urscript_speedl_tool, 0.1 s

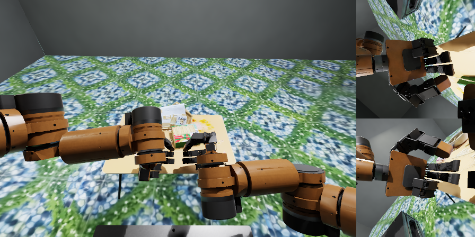R 37 585 458, -93 20 30, -19 -98 5, 7, tips -97 -84 139, -79 -90 137, -52 -101 133, -37 -90 43, -19 -109 34. L -16 585 457, 92 19 35, -18 98 -6, 26, tips -96 80 143, -87 103 145, -64 120 143, -37 90 42, -18 109 34. Base. Camera 679, 1 65 76, 100 -2 0

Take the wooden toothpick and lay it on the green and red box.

speedl(in_tool([-0.001, -0.015, -0.030, 0.07, 0.13, -0.04]), a=5) # right
rq_move(244) # right
set_thumb([0.000, 0.000, 0.000]) # right
set_index([0.000, 0.000, 0.000]) # right
set_middle([0.000, 0.000, 0.000]) # right
set_ring([0.000, 0.000, 0.000]) # right
set_little([0.000, 0.000, 0.000]) # right
speedl(in_tool([-0.029, 0.001, -0.065, 0.00, 0.03, 0.05]), a=5) # left
rq_move(215) # left
set_thumb([0.000, 0.000, 0.000]) # left
set_index([0.000, 0.000, 0.000]) # left
set_middle([0.000, 0.000, 0.000]) # left
set_ring([0.000, 0.000, 0.000]) # left
set_little([0.000, 0.000, 0.000]) # left
set_base([0.000, 0.000, 0.00])
